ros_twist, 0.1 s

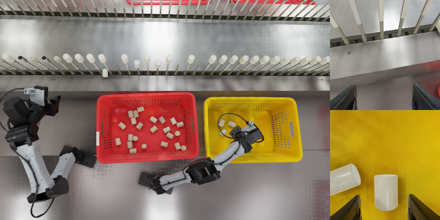R 426 -597 -56, 40 -18 -90, -43 -90 -1, 47. L 256 352 191, 75 12 -65, 17 -99 1, 56. Camera 202 -146 1081, 18 0 -98, 32 -95 6

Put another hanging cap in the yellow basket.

right_twist: {linear: {x: 0.012, y: 0.063, z: 0.136}, angular: {x: -0.04, y: -0.16, z: 0.10}}
right_gripper: {position: 0.047}
left_twist: {linear: {x: 0.000, y: 0.000, z: 0.000}, angular: {x: 0.00, y: 0.00, z: 0.00}}
left_gripper: {position: 0.056}
